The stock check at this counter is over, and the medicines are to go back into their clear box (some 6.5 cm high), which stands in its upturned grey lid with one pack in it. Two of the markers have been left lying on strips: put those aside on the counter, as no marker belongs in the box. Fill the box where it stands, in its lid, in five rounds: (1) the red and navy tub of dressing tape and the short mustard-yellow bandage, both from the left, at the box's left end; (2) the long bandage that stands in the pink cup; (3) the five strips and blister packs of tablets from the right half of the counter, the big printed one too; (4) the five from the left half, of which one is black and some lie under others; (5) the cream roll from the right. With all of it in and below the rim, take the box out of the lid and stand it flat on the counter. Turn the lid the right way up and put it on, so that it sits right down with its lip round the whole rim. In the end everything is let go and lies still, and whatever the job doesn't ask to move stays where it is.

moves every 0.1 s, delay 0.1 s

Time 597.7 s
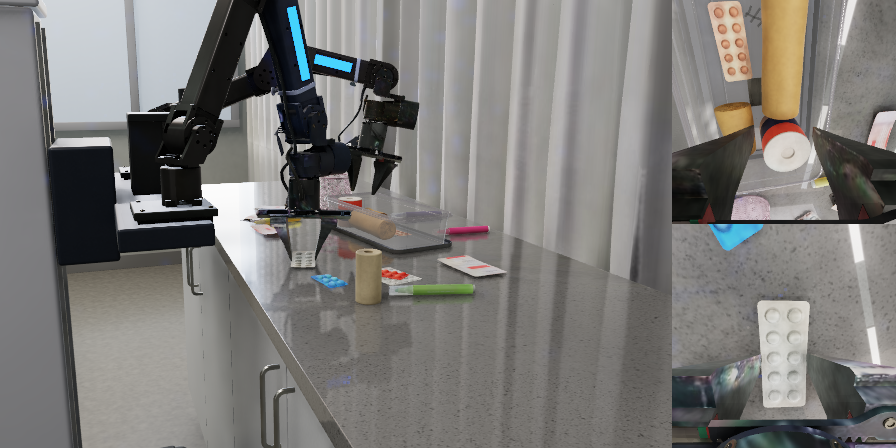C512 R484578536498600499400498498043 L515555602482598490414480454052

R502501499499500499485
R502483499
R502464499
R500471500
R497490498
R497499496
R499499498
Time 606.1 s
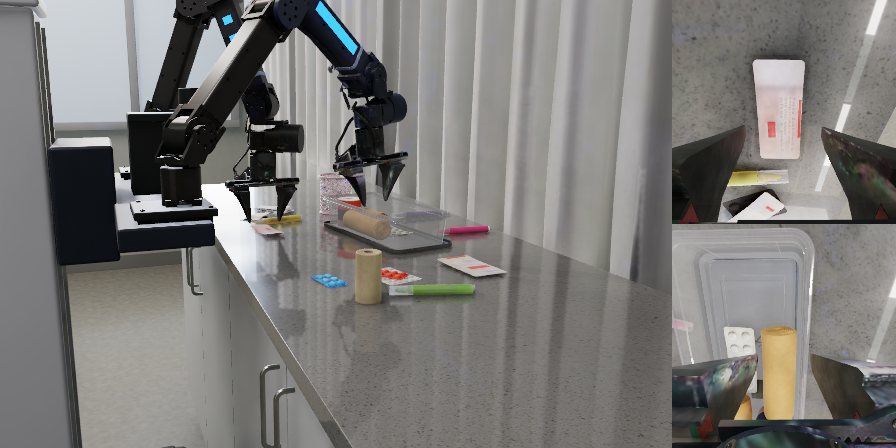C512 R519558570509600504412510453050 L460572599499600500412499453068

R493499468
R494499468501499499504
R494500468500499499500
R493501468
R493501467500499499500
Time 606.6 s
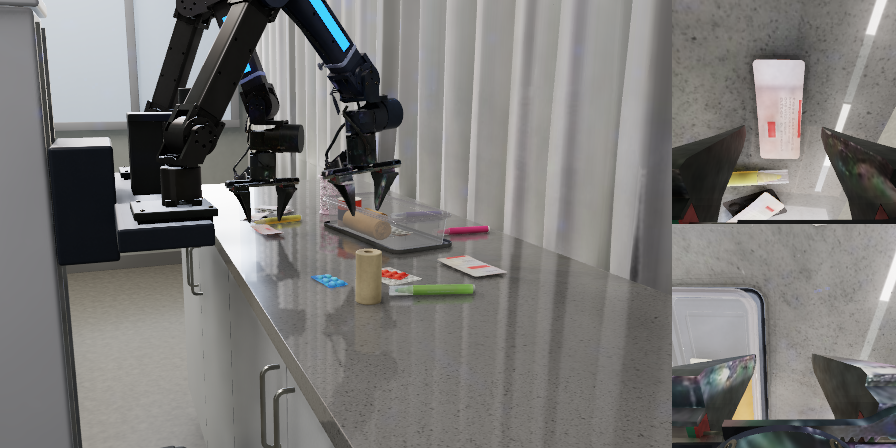C512 R513560553507600503412507453053 L460572599499600500412499453068

R493502467500499500500
R493502467
R492503467500499499500
R493503467500499499500
R494503467
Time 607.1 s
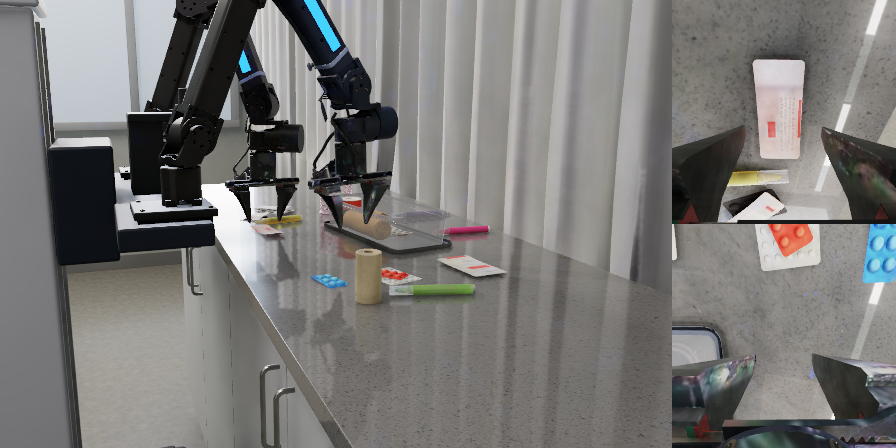C512 R507562538504600502412504452053 L460572599499600500412499453068

R493503467500498499500
R493504467500498499500
R492505467500498500500
R493506467499499500505
R493506468499498499505
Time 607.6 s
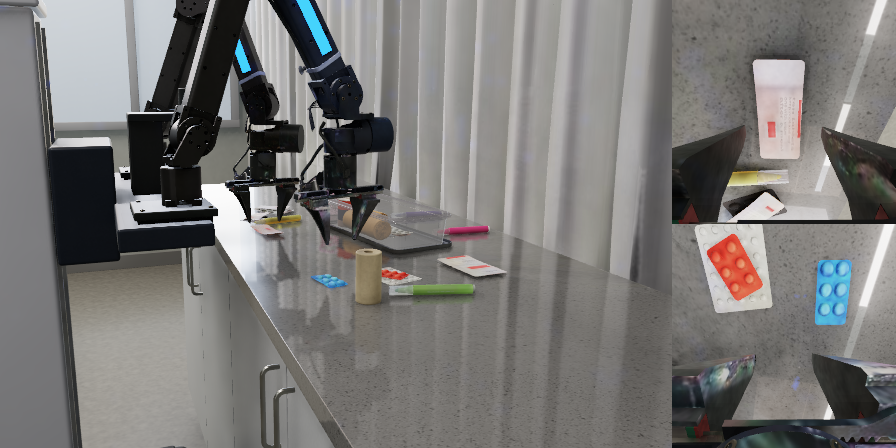C512 R501566521500600501412501452054 L460572599499600500412499453068

R494506471
R497504479500498498500
R500504484500499499500
R500504486
R499505487
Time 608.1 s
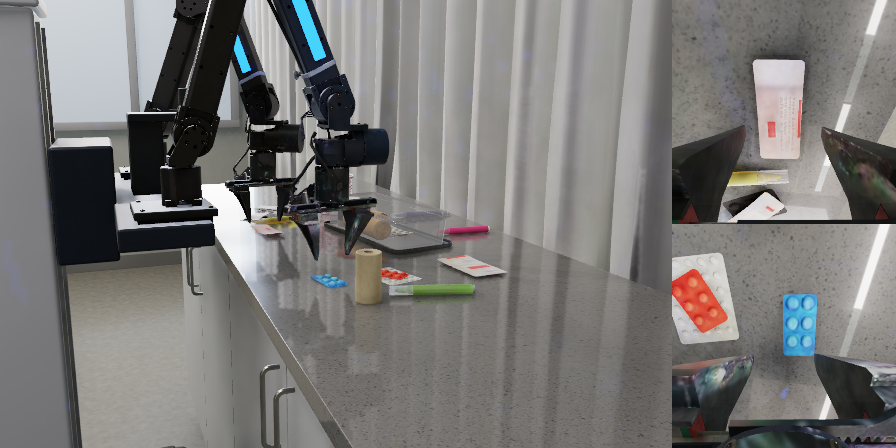C512 R498570510499600501413500451058 L460572599499600500412499453068

R499504489499499499500
R500503491
R500502492
R500502492
R500502491
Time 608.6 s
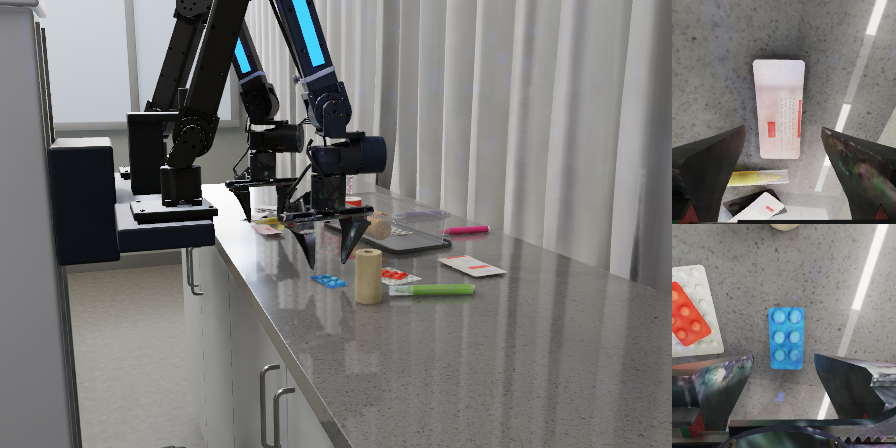C512 R496572506499600501413499451058 L460572599499600500412499453068

R500502491499499500500
R501500494
R502499497
R503498498
R503498498
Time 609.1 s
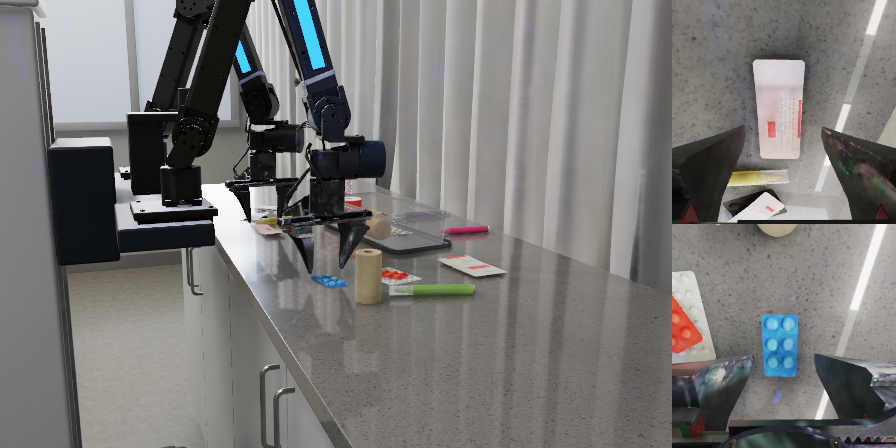C512 R496573505498600500413498450058 L460572599499600500412499453068

R503498498
R502498497
R501498498
R501498498
hold
hold
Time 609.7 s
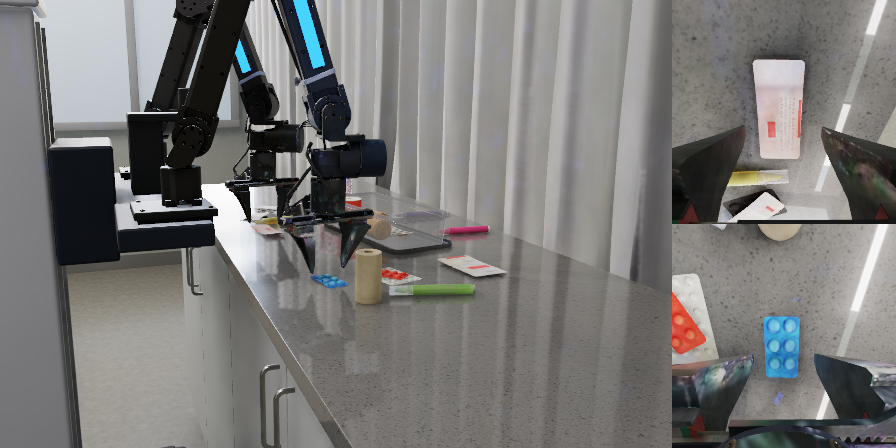C512 R496573504499600500413499450058 L460572599499600500412499453068

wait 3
R500503500
R500506500
R501507500499500499500
R501508500
R501509501
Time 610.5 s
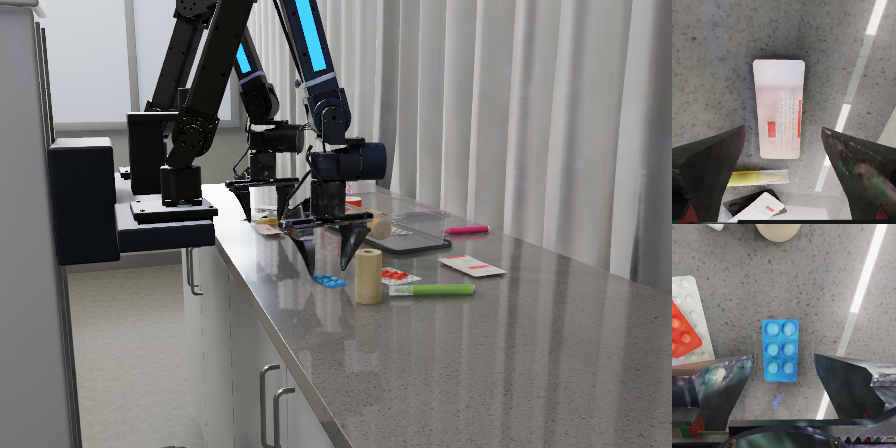C512 R496575504499600499413499450058 L460572599499600500412499453068

R500508501
R501507501
R500508501
R500508501
R500500500
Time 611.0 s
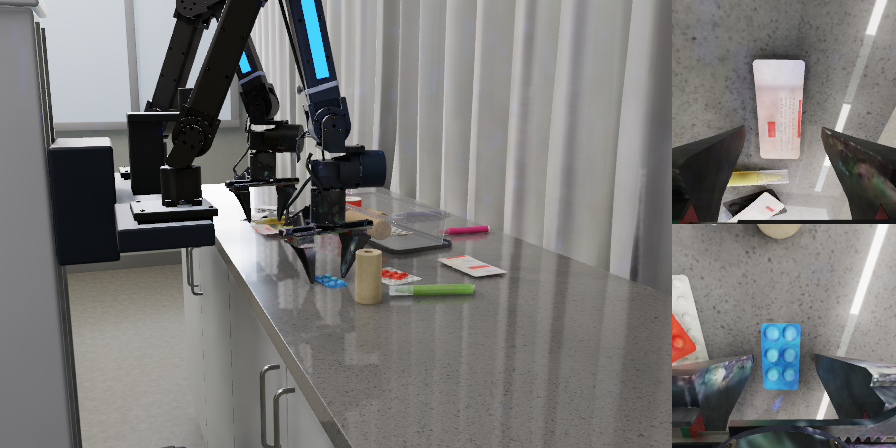C512 R496577504499600499414498449058 L460572599499600500412499453068

hold
hold
hold
R500502500
hold
R500502500500500500461
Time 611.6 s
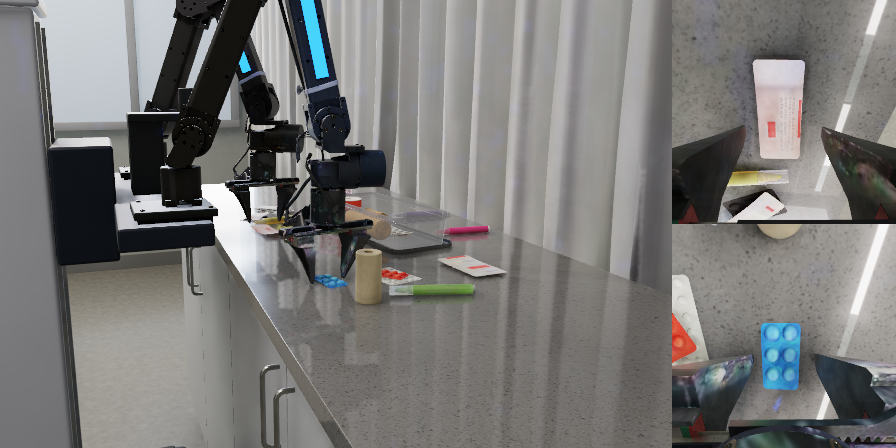C512 R496577504499600499414499449058 L460572599499600500412499453068

R500502500500500501461
R501501501500500500474
R502501502501500499485
R502501502501500499485
R502501502501500499485
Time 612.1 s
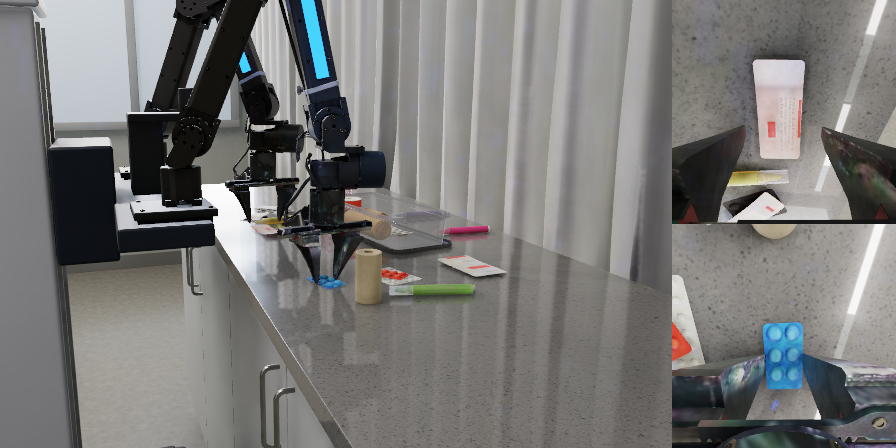C512 R496577503498600498414497450035 L460572599499600500412499453068

R502483502
R502464502
R499472501
R495490500
R495500500
hold
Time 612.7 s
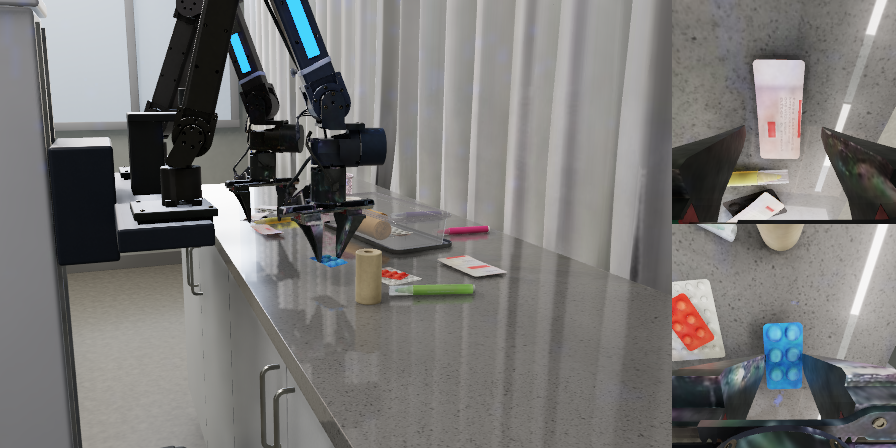C512 R497569504500600498413499450035 L460572599499600500412499453068

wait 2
R504492513501500500490
R510485526502501499490
R509486525503501499490
R508489525502502499490
R510490529
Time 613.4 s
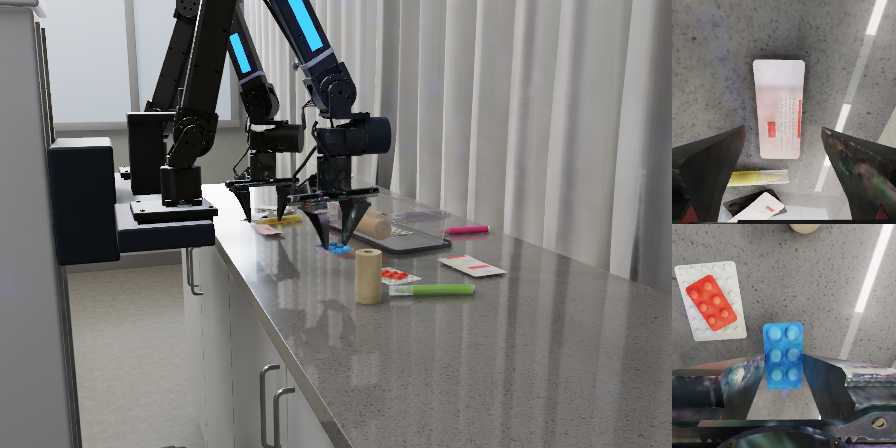C512 R499565511501600500414501450035 L460572599499600500412499453068

R514489535501501498490
R508494521
R507495521501502499490
R510494528
R514492537501501498490
